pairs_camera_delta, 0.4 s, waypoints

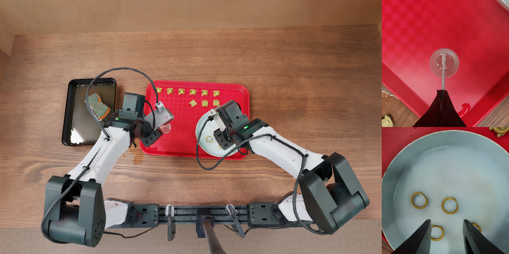R 113 24 899, -18 2 98, 82 -55 16, 33. L -122 9 889, 28 2 96, 63 75 -20, 2. Camera 928, -1 -31 -95

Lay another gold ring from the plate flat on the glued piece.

R: position x=+0 y=+0 z=+0 grip=+1 | L: position x=+42 y=-62 z=-41 rotation rx=-1.7 ry=+2.5 rz=-0.5 grip=-2
